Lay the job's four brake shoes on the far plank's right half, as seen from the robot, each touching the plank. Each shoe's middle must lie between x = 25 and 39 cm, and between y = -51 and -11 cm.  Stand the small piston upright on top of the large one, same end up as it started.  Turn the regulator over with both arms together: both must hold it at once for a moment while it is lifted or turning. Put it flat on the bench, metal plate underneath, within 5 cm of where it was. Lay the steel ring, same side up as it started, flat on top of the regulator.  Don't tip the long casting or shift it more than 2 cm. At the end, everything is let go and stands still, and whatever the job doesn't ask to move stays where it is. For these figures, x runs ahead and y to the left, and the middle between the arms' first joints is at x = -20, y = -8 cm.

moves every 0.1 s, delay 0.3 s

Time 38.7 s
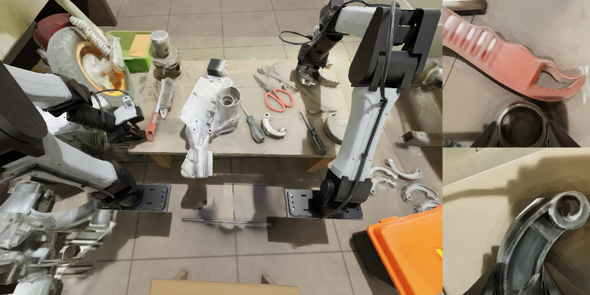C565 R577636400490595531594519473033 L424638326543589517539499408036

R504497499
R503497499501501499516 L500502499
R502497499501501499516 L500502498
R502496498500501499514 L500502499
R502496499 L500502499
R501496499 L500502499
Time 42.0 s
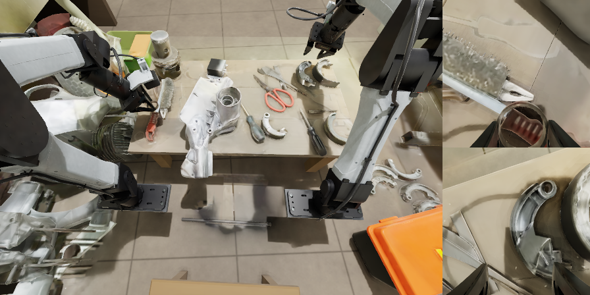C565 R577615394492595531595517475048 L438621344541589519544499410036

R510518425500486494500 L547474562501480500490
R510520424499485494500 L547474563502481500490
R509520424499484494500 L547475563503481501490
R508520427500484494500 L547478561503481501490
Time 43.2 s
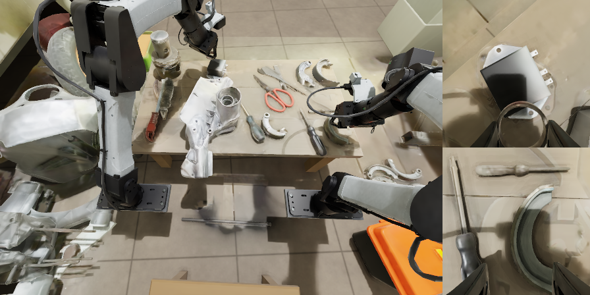C565 R587621325499594535600500505048 L486617397529591530577497436036

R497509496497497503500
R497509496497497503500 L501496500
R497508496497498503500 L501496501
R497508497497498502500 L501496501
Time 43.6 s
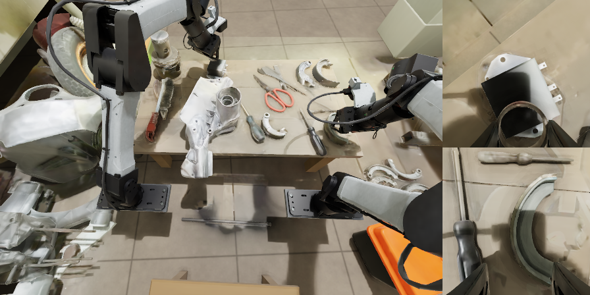C565 R588621323499594535600498509048 L488620401528590533580497439036

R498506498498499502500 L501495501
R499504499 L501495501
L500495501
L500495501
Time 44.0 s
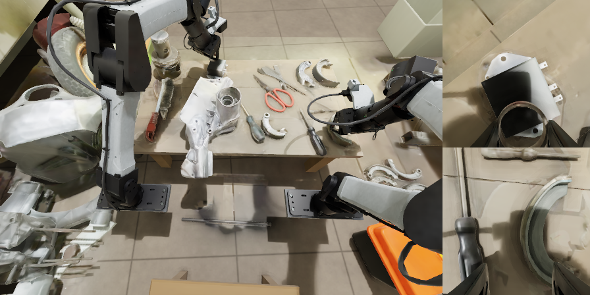C565 R587623322496594533599500511048 L488620400527590533580498440036

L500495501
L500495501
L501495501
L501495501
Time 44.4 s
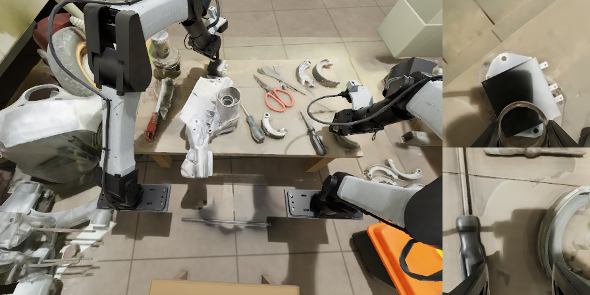C565 R587623322495594533599501511048 L488620401527590534580499440036

R508504504500504500500 L504503506
R517508509500508500500 L508510510
R523515512500512499500 L509518512
R525519513500514499500 L508528510
R518523507499512500500 L504530505
R511525501498508500500 L501528502
R505522498498505499500 L499523498497500502490
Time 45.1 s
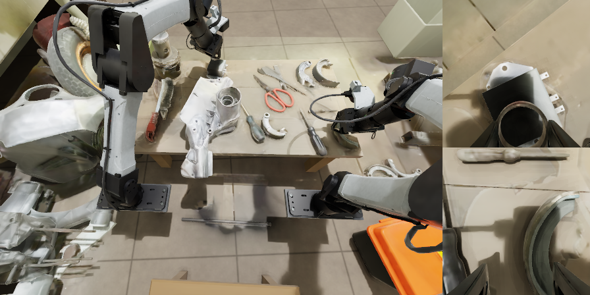C565 R591626325497594533600501506048 L489621403528589536580499440036

R504519499499504499500 L498522496496500502490
R504511499499503499500 L498521496496500502490
R504505499499503499500 L498520495496500502490
R504500500500503498500 L498520495496500502490
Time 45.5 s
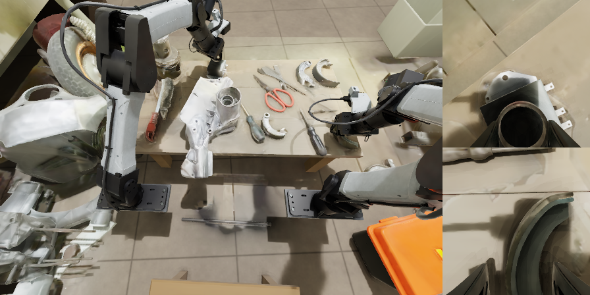C565 R594635327499594533600502499048 L491624405528588538580500440036

R504500501500503498500 L498520496496500502490
R504499501500503498500 L499517497497500501520
R504499501500503498500 L499511498498500501520
R503499501 L500504499499500500517
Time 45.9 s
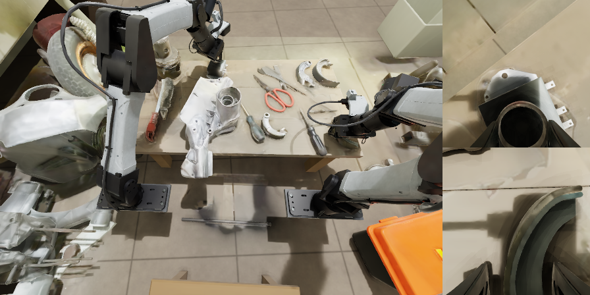C565 R594637326499595532600502498048 L490626405528589537580500440036

R502499501
hold
hold
R500499501500499500460
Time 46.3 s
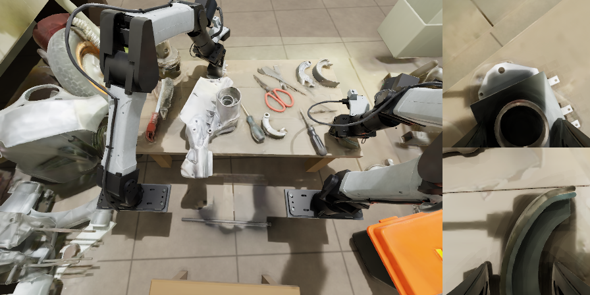C565 R595637326500595533600501496048 L490630404527590535580499440054

R500499501500499500460
R500500500500499500474
R499499501500499500475
R499499501500499500475
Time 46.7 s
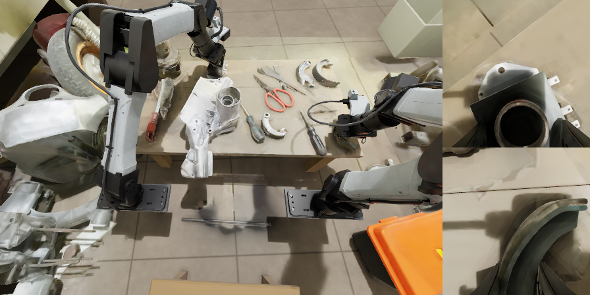C565 R596637326501595532600500495027 L490630404527590535580499440054

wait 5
R500488501 L500489500
R500477501 L500479500
R500464511 L501461502
R502456523506501497490 L502446505503500499500
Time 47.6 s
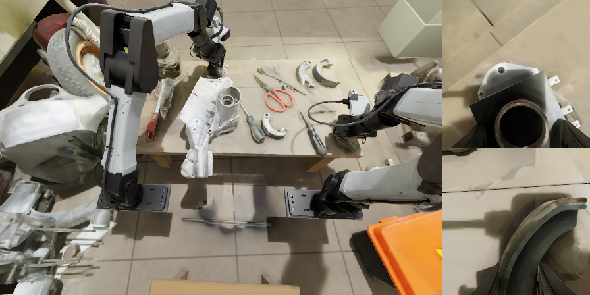C565 R596637326502595532600500495027 L490630404527590535580499440054

R496454544507504496490 L496443501504496499506
R490458556506507497490 L489447496504492499506
R483467568504511498490 L473450481503482499515
R481476571502515499490 L461436474506474499513
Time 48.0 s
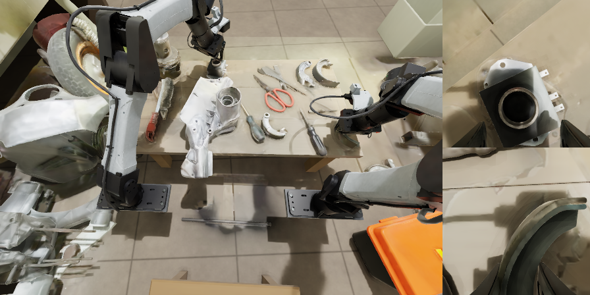C565 R593630327499596528600502497027 L489620403526591532580498441056

R480482574501517499490 L451429468508468498519
R481483576502518499490 L447434467508465499514
R481484578503519499490 L451454471506468499514
R480485578503518499490 L454470476503471500508
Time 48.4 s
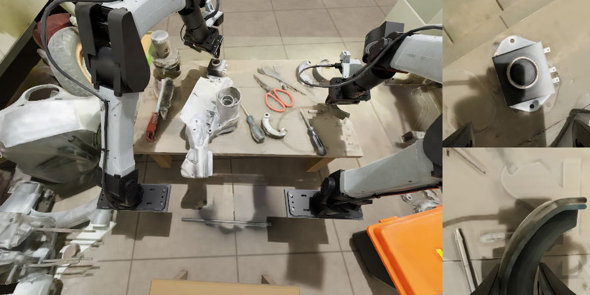C565 R585621349501595530600501495027 L483610395519592533589499454075

R480488576503517498490 L459480480502476501508
R481490575504517498490 L464482482502479501505
R483494569504515498490 L473483487503485500500
R485498563505514498490 L481483492503490500500
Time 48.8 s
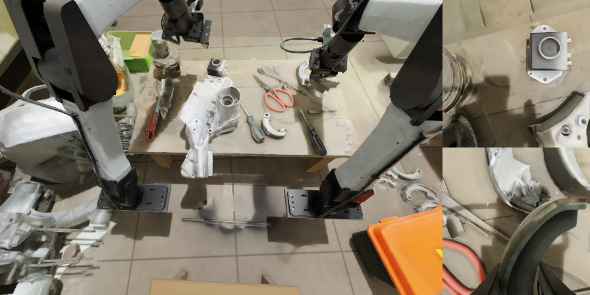C565 R576618374504596528599501483027 L471598386508591541598500481093

R489502553504513498490 L485486495503494500500
R490506546504511498490 L487487496503496501500
R494513536504509498490 L488487496503497501500
R496518528504508498490 L488487496503497501500
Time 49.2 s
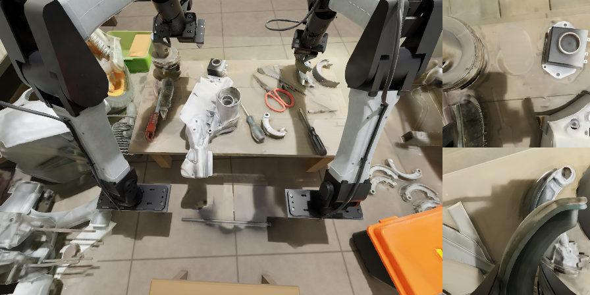C565 R569618393508596527596500474027 L467596383503591542600500493097

R500521516503506498490 L490488497503498500500
R502521510503505498490 L494492497
R503521506503504498490 L498498498
R503525499500503498490
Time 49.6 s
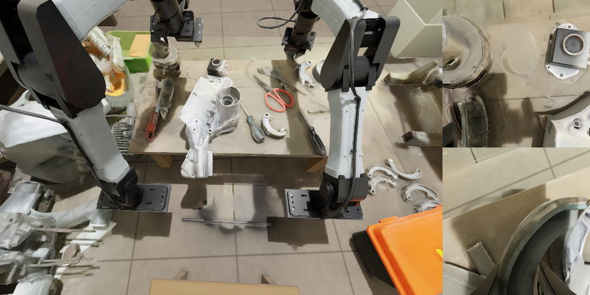C565 R565624405510596528594500467027 L465595383502590543600501495097

R503522498500503498490 L500502500
R503516500501502498490
R502507501501502498490
R503501501501502498490
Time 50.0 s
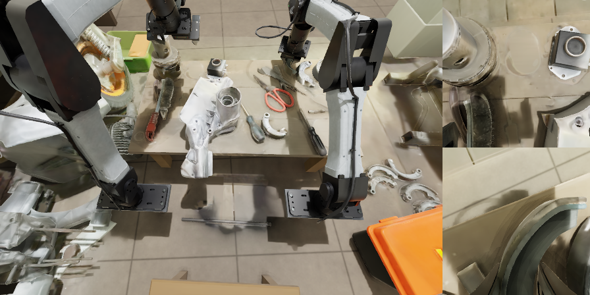C565 R564634407510595528594500465027 L463593382501589545600501496097

R503499502502502498490
R502499502502502498490
R502499502502502498490
R503498501501502498490
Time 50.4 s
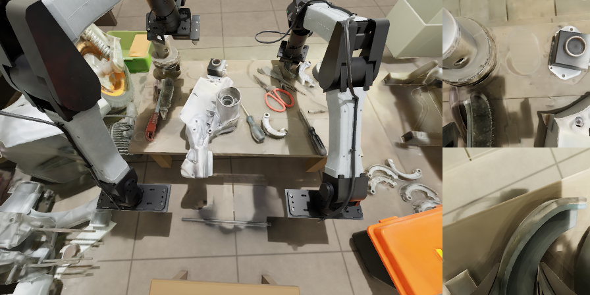C565 R564637407510595528594500465027 L463593382501589545600501496097

R502498501501502499516
R502498501501502499516
R501498501501501499514
R500498500
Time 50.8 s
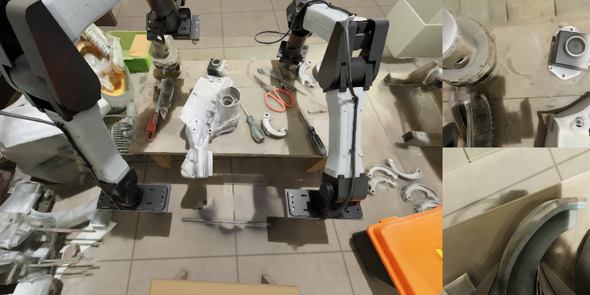C565 R564638407511595529593500465027 L463593382501589545600501496097

hold
R499498500
R499497500
R499497500
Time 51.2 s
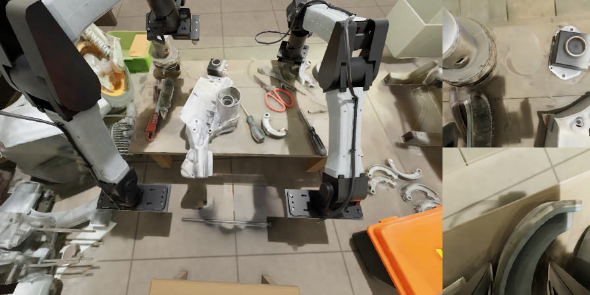C565 R565638407513595529593498463042 L463593382501589545600501496097

R499497500
R499497500
R499497500
R499497500
R499497501
R500497501
R500498501
R500498501
R500498501
R500498501
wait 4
R500487501502500501500
R500477501503500501500
R500462500505500500500
R500454500506500500500
R498458495506496500500
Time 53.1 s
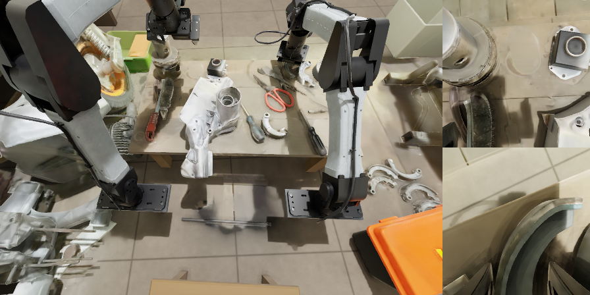C565 R565637407513595529593499463042 L463593382501589545600501496097

R496465489505493500500
R491479473502486499500
R487491461499480499500
R481502446497471498500
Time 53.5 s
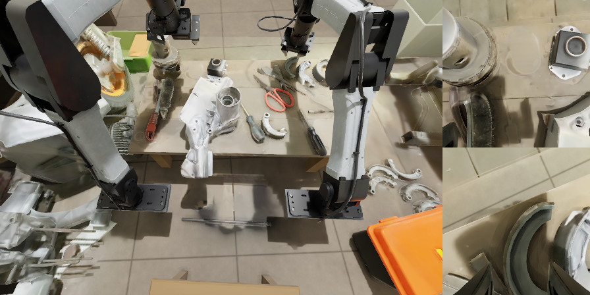C565 R565622406512592536593502464042 L463593382501589545600501496097

R477506438496465498500
R474510429496460497500
R472512427496458497500
R471516425495456497500
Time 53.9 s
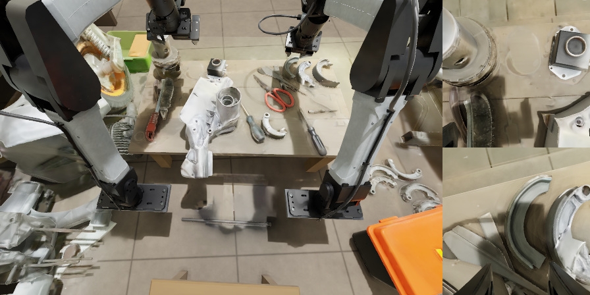C565 R562615393505591541598503482042 L463593382501589545600501496097

R471518426495455497500
R471519426496455498500
R471518425496455498500
R472517427497456498500
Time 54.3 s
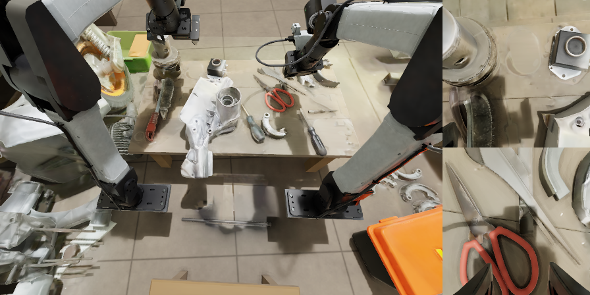C565 R556616371494592539599500515042 L463593382501589545600501496097

R473517428496456498500
R477518435495462498505
R480517443496466499505
R485515457496474499500
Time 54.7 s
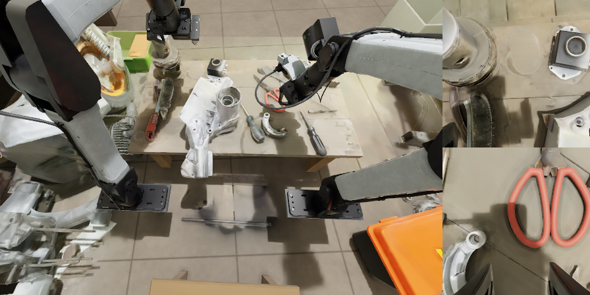C565 R548618346480593531583499555042 L463593382501589545600501496097

R489514466495480499500
R494512479495488499500
R497512486495493499500
R499511491495496500500
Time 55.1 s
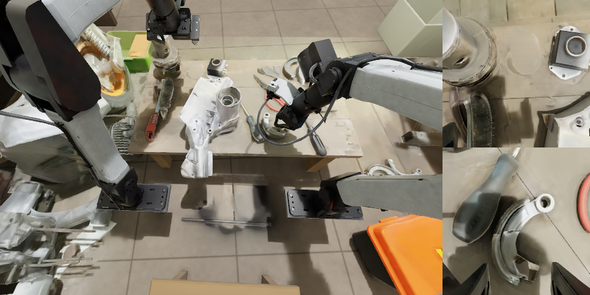C565 R541620327472594522557498582046 L463593382501589545600501496097

R499511491495497500500
R499511491495497500500
R500510492495497499500
R500508494496498499500
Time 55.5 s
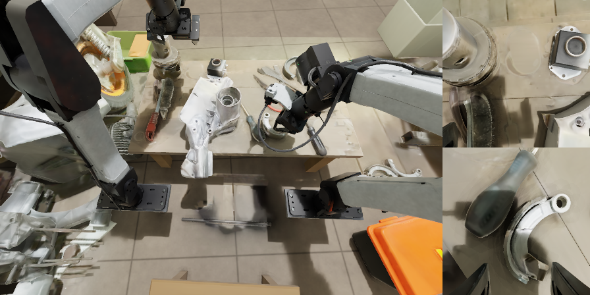C565 R540621325471594520552498585046 L463593382501589545600501496097

R500507496496499499500
R500506497497499500500
R500504498
hold
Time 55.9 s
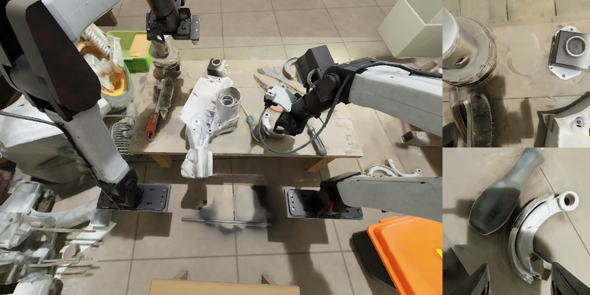C565 R540622324471594518551499586046 L463593382501589545600501496097

hold
hold
hold
R498510505497502495500
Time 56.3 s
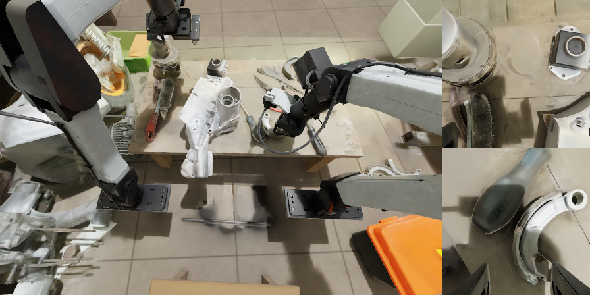C565 R540623323471594516550501587046 L463593382501589545600501496097

R496521511495503491500
R497528513496504491500
R499526517501505493500
R500520514503504496500
R502521506502504497500
R503514502501503497500
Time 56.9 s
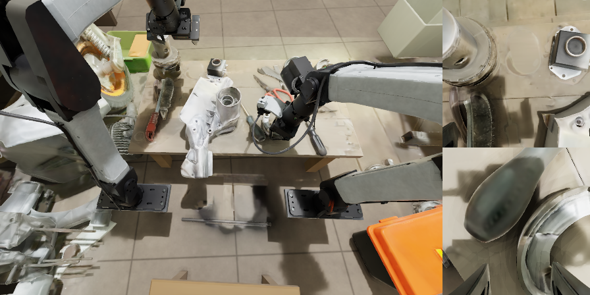C565 R539631322477597507549506587046 L463593382501589545600501496097

R503506503501503498500
R502501505502503498500
R502501504502502499500
R501501504502502499500
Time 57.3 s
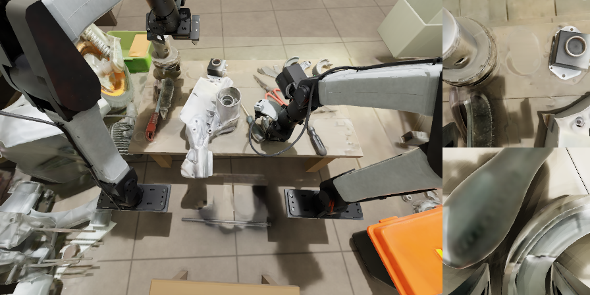C565 R539638325479597509551503586046 L463593382501590545600501496097

R501500504502502499500
R502500503501502498460
R501500502501502499460
R500500501500501499470
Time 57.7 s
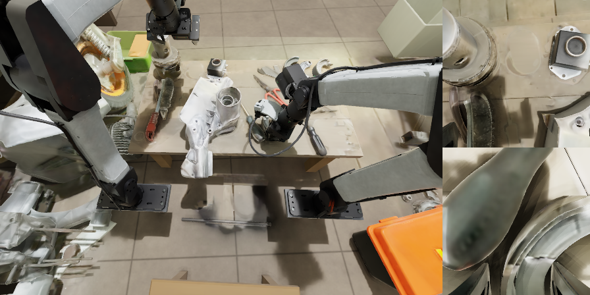C565 R539638325479597510551503586046 L463593382501590545600501496097

R500500501500501500470
R500500501500501500470
hold
hold
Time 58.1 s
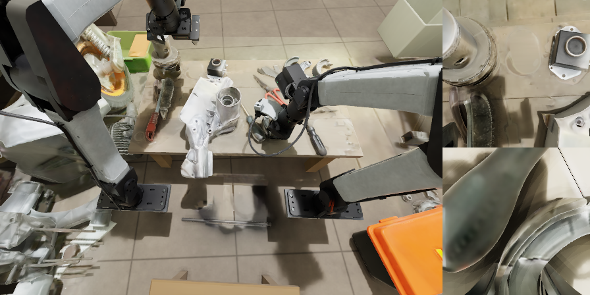C565 R539638326480597511552502585031 L463593382501590545600501496097

hold
hold
R501489502
R503478504
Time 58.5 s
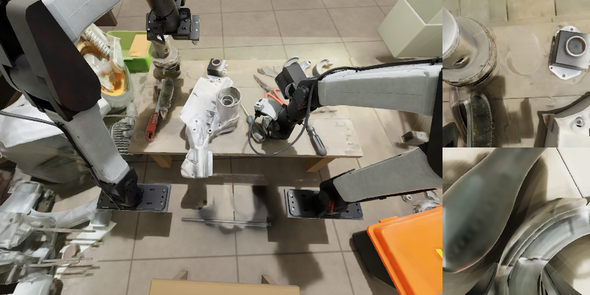C565 R539638326480597511553502585031 L463593382501590545600501496097

R502466514502501500490
R498456526505502502490
R490452549508509503490
R485454563507514503490
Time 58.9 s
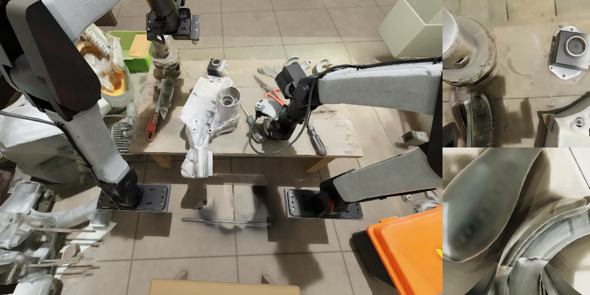C565 R540637324482598507553504585031 L463593382501590545600501496097

R480463573505520502490
R478470577503524501490
R476475579503526501490
R474477579504527501490
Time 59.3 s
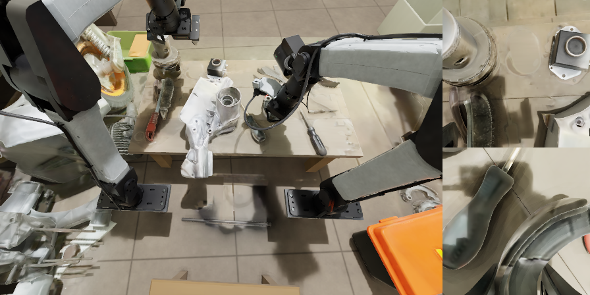C565 R536625337482598510560503580031 L463593382501590545600501496097

R474481574504526501490
R474483570504525501490
R478487564504523501490
R480490559505522501490
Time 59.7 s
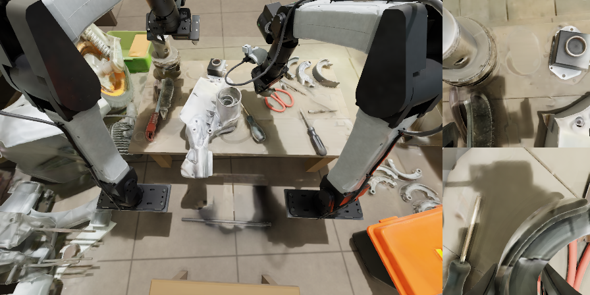C565 R528621363486598514578502563031 L463593382501590545600501496097

R484495549505518501490
R486498542505516501490
R490506531504512501490
R492512525504509501490
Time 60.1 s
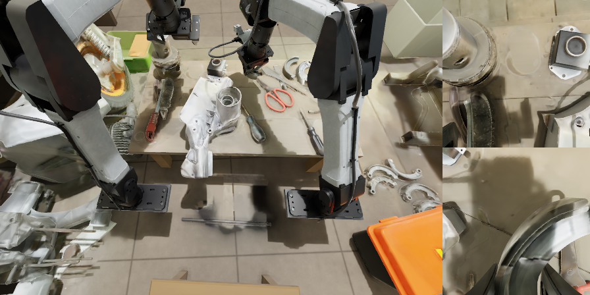C565 R521621381490598516589502545031 L463593382501590545600501496097

R496514515503505501490
R498513510504503501490
R499512506504501500490
R502515500
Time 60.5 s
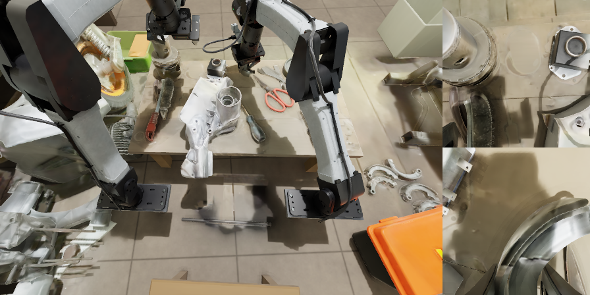C565 R516628391493598518595501532031 L463593382501590545600501496097

R501507502
R500503502503500500490
R501498501
R501497499
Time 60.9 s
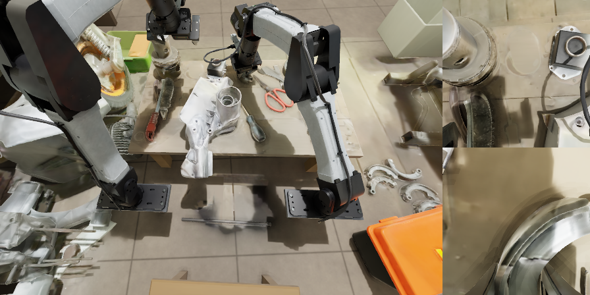C565 R516636393493598518595501530031 L463593382501590545600501496097

R501497500
R501497500
R501497500
R501497500
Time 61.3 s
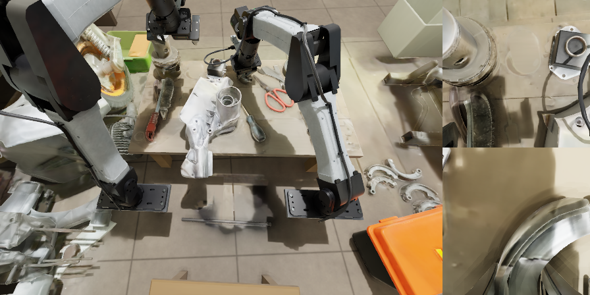C565 R516638393493598520595501530031 L463593382501590545600501496097

R501497500501499500516
R501497500501499500516
R501497500501499500514
R502497499
R503497500
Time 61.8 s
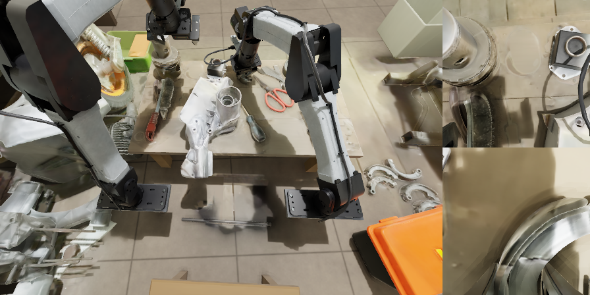C565 R516638393492597521595501530039 L463593382501590545600501496097

R503497500
R502497500
R501497499
R500497499
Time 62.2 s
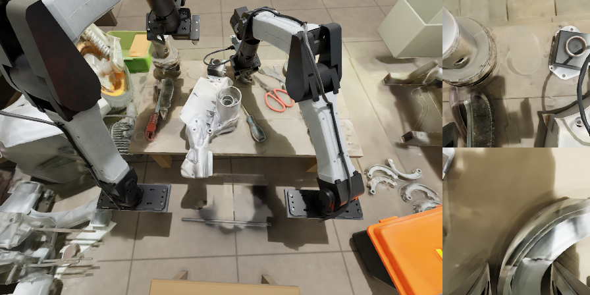C565 R515638393492597522595501530046 L463593382501590545600501496097

R500497500
R500497500
R500497500
R500497500
R500497500
R500497501
R500497501
R499497501
R499497501
R499497501
R500497501
R499498501
R499486504502500501500
R499475506503501501500
R498457512506501503500
R498444518510501504500
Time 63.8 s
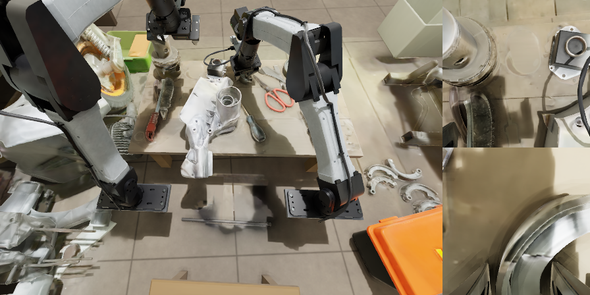C565 R516638393493598521595501531046 L463593382501590545600501496097

R503448514511503504506
R509456508510505503506
R520466497509509502515
R528478488508513502512
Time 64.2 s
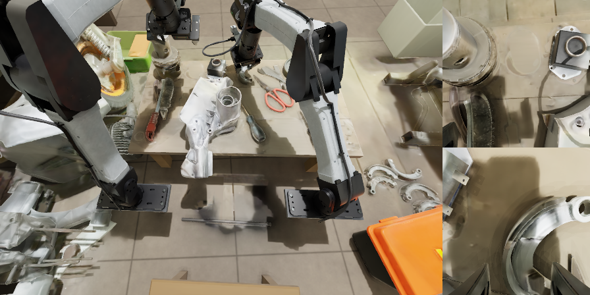C565 R516629393492597522595501531046 L463593382501590545600501496097

R538488477506518501522
R543492472506521501516
R541496473506521501519
R538498476506520501512
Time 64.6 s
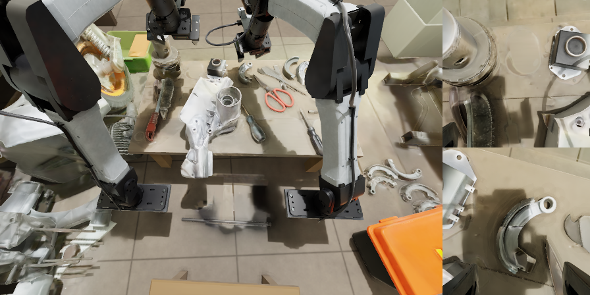C565 R519615392490594534596500527063 L463593382501590545600501496097

R531502481504517500514
R527505484503515500508
R518506493502511500500
R511506498501508501500
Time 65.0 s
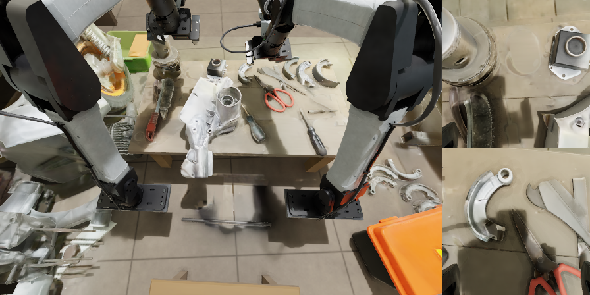C565 R532611381497590543600500508092 L463593382501590545600501496097

R506505503501506501500
R505505503500505501500
R504504504500504501500
R504504504500504501500
